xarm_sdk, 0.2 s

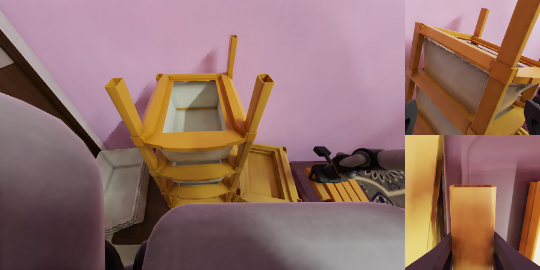R 358 -423 136, 26 1 -97, -1 -100 -1, 32. L 239 333 475, 73 -67 14, -67 -68 29, 90. Base. Camera 64 59 721, 69 1 -72, 0 -100 -1
right.set_servo_cartesian([357.8, -422.8, 135.8, -179.2, -14.9, -0.7])
right.set_gripper_position(302)
left.set_servo_cartesian([239.1, 333.4, 475.3, 64.0, -71.1, 72.4])
left.set_gripper_position(845)
base.move(0.0, 0.0, 0.0)

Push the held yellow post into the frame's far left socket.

right.set_servo_cartesian([368.7, -416.0, 186.3, -177.9, -19.0, 2.1])
right.set_gripper_position(198)
left.set_servo_cartesian([239.0, 333.6, 475.3, 64.1, -71.1, 72.4])
left.set_gripper_position(848)
